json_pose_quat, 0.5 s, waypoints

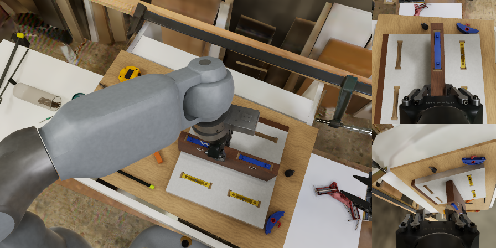R 399 -263 572, 31 76 -57, -92 38 0, 44. L 379 6 483, 3 -27 -96, -100 -8 -1, 28. Camera 167 18 1161, 34 15 -93, 42 -91 0
{"right": {"position": [0.399, -0.263, 0.572], "rotation": [0.385, -0.494, 0.736, 0.256], "gripper": 0.044}, "left": {"position": [0.379, 0.006, 0.483], "rotation": [0.088, 0.728, -0.672, 0.102], "gripper": 0.028}}

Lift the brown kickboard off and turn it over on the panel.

{"right": {"rotation": [0.385, -0.495, 0.736, 0.255]}, "left": {"position": [0.379, 0.008, 0.475], "rotation": [0.089, 0.728, -0.672, 0.100], "gripper": 0.000}}
